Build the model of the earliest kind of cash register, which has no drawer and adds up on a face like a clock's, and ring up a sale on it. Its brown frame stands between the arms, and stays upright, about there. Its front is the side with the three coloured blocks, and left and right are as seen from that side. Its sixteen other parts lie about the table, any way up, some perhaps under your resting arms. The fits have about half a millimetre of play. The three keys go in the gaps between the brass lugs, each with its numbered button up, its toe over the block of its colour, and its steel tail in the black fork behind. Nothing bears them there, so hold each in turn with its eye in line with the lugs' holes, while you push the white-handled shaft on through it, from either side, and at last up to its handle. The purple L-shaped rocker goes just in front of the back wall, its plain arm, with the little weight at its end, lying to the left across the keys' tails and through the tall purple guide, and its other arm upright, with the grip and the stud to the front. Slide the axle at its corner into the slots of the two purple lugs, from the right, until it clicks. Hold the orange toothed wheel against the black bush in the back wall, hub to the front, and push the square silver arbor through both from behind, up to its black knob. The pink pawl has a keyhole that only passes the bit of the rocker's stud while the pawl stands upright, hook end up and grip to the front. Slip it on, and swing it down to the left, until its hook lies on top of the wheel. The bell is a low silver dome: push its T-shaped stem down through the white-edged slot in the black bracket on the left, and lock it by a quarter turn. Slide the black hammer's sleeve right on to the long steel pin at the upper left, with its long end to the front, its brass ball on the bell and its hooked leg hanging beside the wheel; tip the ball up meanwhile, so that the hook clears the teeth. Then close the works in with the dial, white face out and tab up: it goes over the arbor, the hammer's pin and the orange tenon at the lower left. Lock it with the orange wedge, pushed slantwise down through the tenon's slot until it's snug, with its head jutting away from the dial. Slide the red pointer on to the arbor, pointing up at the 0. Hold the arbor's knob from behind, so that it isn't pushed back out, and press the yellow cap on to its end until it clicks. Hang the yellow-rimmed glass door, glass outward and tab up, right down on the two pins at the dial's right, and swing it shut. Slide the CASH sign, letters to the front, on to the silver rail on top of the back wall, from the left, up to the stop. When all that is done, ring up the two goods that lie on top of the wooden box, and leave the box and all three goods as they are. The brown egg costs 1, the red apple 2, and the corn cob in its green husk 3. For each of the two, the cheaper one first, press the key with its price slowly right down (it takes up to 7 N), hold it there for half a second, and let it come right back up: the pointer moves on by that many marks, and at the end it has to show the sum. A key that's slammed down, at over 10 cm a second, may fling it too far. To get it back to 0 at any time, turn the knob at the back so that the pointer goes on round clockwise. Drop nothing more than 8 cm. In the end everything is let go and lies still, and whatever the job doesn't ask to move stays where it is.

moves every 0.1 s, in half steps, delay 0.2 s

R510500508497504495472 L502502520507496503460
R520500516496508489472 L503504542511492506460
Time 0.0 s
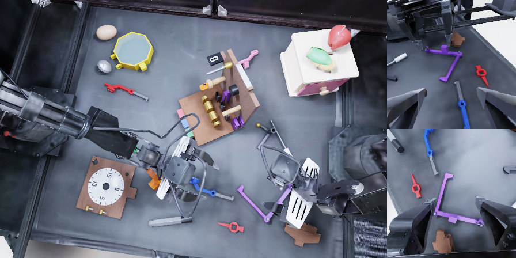C576 R545663250451587505548522585067 L512658254581546464543495590067

R528500527492514483483 L502506567516488509464
R533498532489516480500 L503496581519486510483
R533496532489516480500 L502490584519486510493
R540496534489520478500 L495490583517486513500
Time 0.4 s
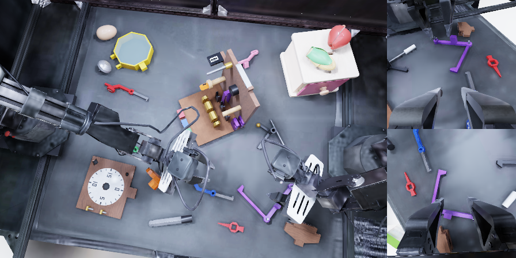C576 R549664253459591504553521582039 L512661262580553472539489591022

R545496537486522474500 L491488582515488513500
R531496528490516482500 L496482556508490509500
R531498530489516480500 L488486556509492512500
R534498534489518478500 L478494560512492518500
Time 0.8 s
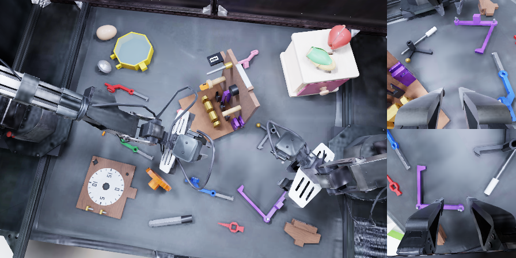C576 R557665259473596503565516574039 L510663276576563484535481592018

R525496531492516481500 L484492550509492512500
R520496528488518482500 L487484554510492510500
R521496530485518479500 L486474558514496509500
R513498532483522479500 L474474567515498513500
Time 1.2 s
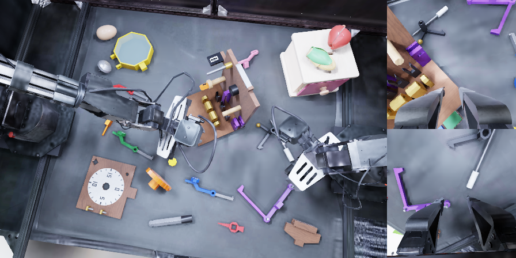C576 R564666265487599499574510566039 L506665286568572490533481592018

R506498529482522481500 L465476573512498518500
R498498521483518487500 L464478561506498517500
R492500520483518487500 L456478552502500520500
R491502523483518487500 L450474552500502520500
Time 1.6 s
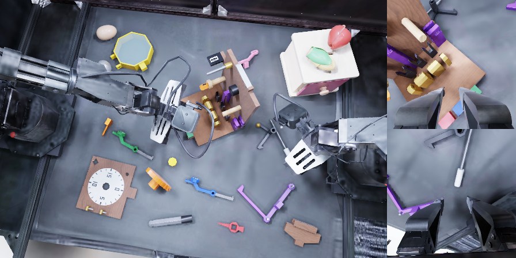C576 R568667270500600491583505556039 L499665297559580497536477590018

R489504523483518489500 L449476546498502521500
R485504526483520489500 L444476543494504522500
R485504526483520487500 L436480536491506524500
R487504523485518489500 L447480530490504521500
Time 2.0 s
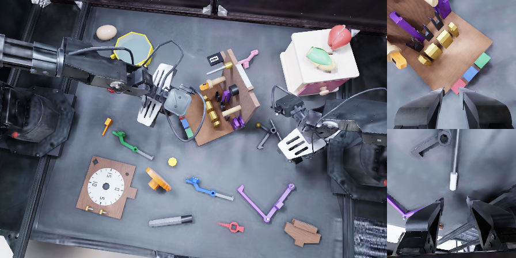C576 R568668274508598480589502545039 L488664306546589497542482589018

R485498516491510496500 L447484528484504520500
R487494507 L440488527480506519500
R488492503 L456490522483502514500
R488492503 L456496522478498513500
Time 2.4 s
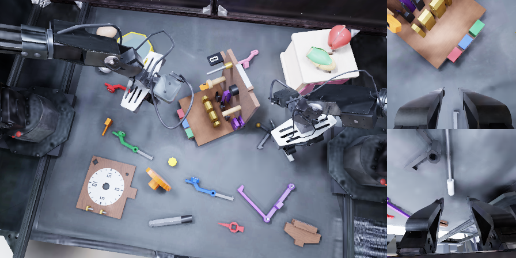C576 R567670277512595472593499536039 L476663312531594488548495588018

R488494503 L453502520475500516500
R490494502 L463502518480498512500
R493494504 L467510519482496512500
R496496501 L473512516484498512500
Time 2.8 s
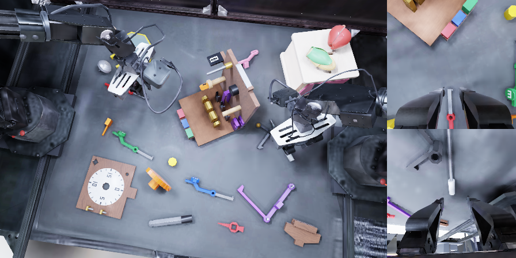C576 R567670277512595471593499537039 L467664316521595476548511587018

L473514518482496512500
L477512517486496509500
L486506513489498506500
L495502507493500504500
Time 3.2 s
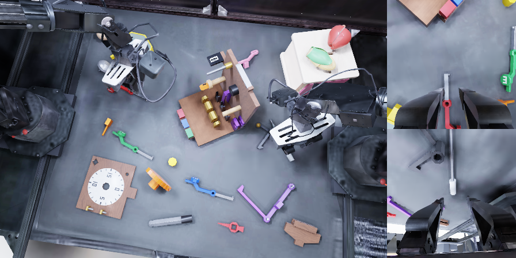C576 R566669277512595471593500537039 L460667319514594468545523586018

L499500506495500503500
L499500506495500503500
L496500509494500501500
L496500509494500501500
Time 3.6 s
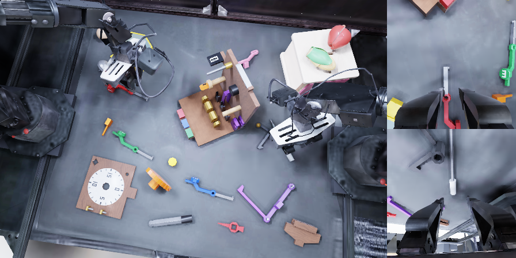C576 R566669277511595471593500537039 L458668320511593464543528586018

L496500509495498503500
L498500509495498503500
L501500506
L503498505
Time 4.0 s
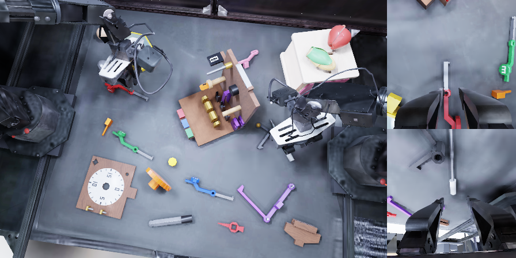C576 R566669277511595471593500537039 L456669321509592461542532585018

L506496501
L509494502
L507496503
L507494503
L504496501
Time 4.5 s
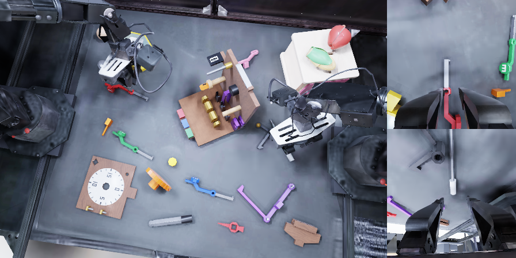C576 R566669277511595471593500537039 L455669322508592461541533585018

L504496501
hold
hold
hold
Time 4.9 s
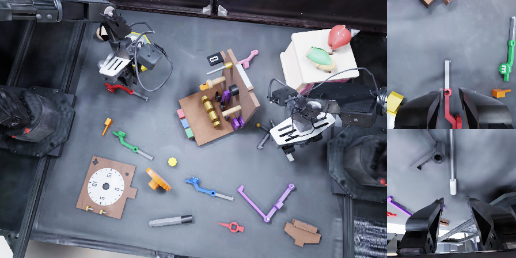C576 R566669277511595471593500537039 L456669322509591460541533585018

hold
R500510498
R499522494500498500500
R504534489500494500500
R509540486500494498500
R511538483500494498500
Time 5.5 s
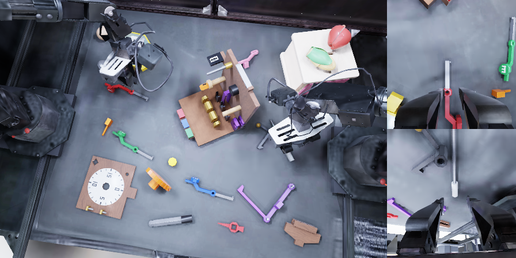C576 R565670277509596472593501537039 L456669322509591460542533585018

R513532483499494496500
R513528485
R515524484499496496500
R514518487
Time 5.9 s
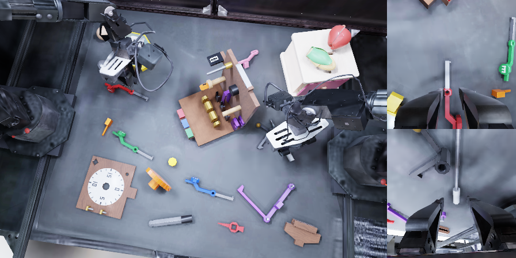C576 R565675276509596473592502538039 L456669322509591460542533585018

R514518487
R515520486497498495500
R513522485497498495500
R514518487
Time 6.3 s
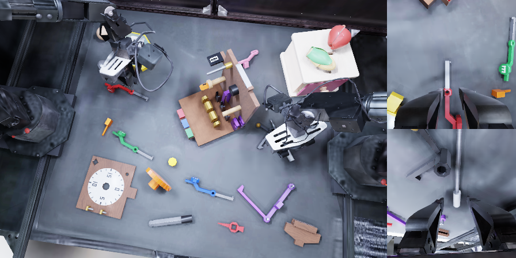C576 R565678276509596474592502539039 L456669322509591460542533585018

R514514487
R514510489
R514508489
R514506489
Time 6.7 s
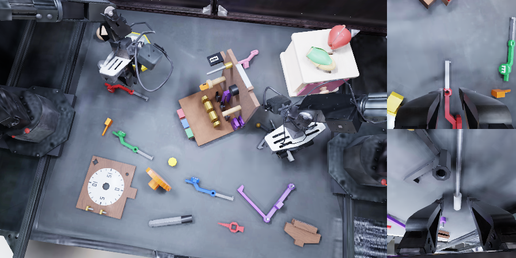C576 R565679275509596473592502538039 L456669322509591460542533585018

R516506488499496496461
R510506492500496498461
R505504497500498498475
R503504495500498498488
